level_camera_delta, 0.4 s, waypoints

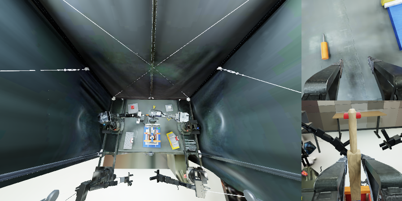R 30 910 50, -1 -2 -100, -100 1 1, 21. L -81 1178 278, 63 77 -2, -18 12 -98, 42. Camera 1234, 1 90 43, 100 -1 0

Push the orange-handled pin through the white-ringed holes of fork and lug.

R500500500500500500486 L498507575488495497501
